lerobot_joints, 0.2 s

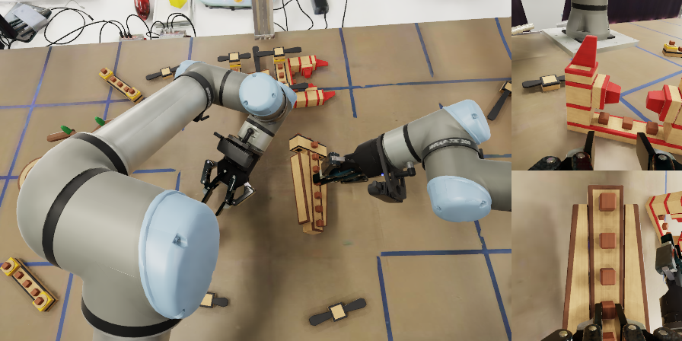R joints 81 -78 126 -129 -45 168, 465 -121 100, 0 71 -70, 3 70 71, 14. L joints -112 -142 -68 -127 105 181, 425 132 58, -72 57 -40, 59 80 8, 41. Camera 181 -18 786, 41 5 -91, -2 -100 -7
{"right_j1.pos": 80.7, "right_j2.pos": -77.8, "right_j3.pos": 125.9, "right_j4.pos": -129.4, "right_j5.pos": -45.0, "right_j6.pos": 168.4, "right_grip.pos": 16, "left_j1.pos": -112.0, "left_j2.pos": -141.7, "left_j3.pos": -67.5, "left_j4.pos": -126.8, "left_j5.pos": 105.2, "left_j6.pos": 181.3, "left_grip.pos": 47}

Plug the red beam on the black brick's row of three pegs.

{"right_j1.pos": 80.7, "right_j2.pos": -77.8, "right_j3.pos": 125.9, "right_j4.pos": -129.4, "right_j5.pos": -45.0, "right_j6.pos": 168.4, "right_grip.pos": 0, "left_j1.pos": -113.6, "left_j2.pos": -140.6, "left_j3.pos": -71.1, "left_j4.pos": -124.7, "left_j5.pos": 111.8, "left_j6.pos": 189.3, "left_grip.pos": 48}
